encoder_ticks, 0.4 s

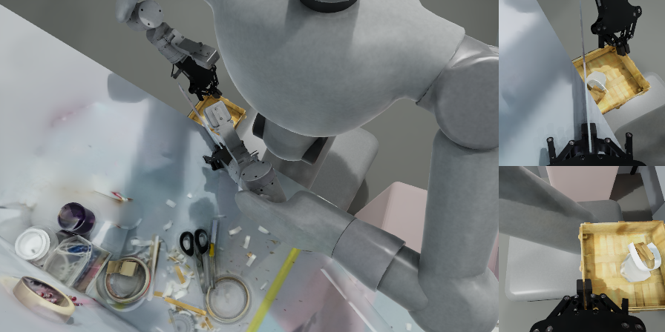R joints -69 24 18 -102 -23 -41 57, -40 -227 -45, 3 70 -71, 100 -4 0, 2. L joints -49 22 108 -106 -26 27 -21, 97 -128 12, -30 -61 -73, -89 45 -1, 2. Camera 356 102 952, -26 -15 -95, -50 86 0
1258,2326,2252,883,1791,1584,2696,2,1486,2297,3280,842,1758,2354,1807,2

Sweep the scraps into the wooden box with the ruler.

1258,2326,2252,883,1790,1583,2697,0,1493,2305,3287,830,1760,2361,1815,0
